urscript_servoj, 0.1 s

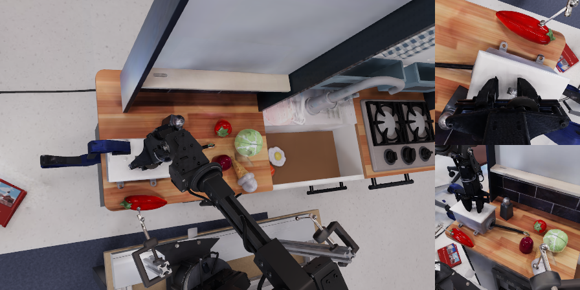R joints 19 2 35 -1 53 1, 239 82 179, -1 0 -100, -32 95 0, 25. Camera 158 247 800, 15 -43 -89, -10 -90 42
servoj([0.3344, 0.0316, 0.6190, -0.0116, 0.9262, 0.0191])
rq_move(138)

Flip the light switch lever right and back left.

servoj([0.3055, 0.0130, 0.6328, -0.0109, 0.9115, -0.0147])
rq_move(140)
